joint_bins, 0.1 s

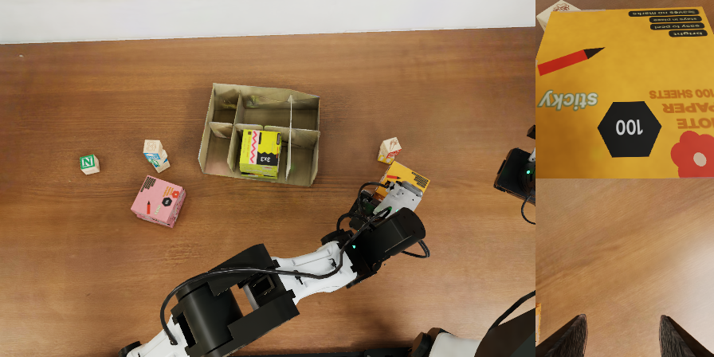R joints -31 84 73 -56 -2 0, 295 -411 181, 32 -18 -93, -49 -87 0, 44. L joints -65 126 77 9 -23 -18, 297 -226 55, 66 -47 -59, -58 -81 0, 78. Camera 32 33 899, 37 -2 -93, -3 -100 1

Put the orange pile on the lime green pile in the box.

128 128 128 128 128 128 112 128 128 128 128 128 128 95
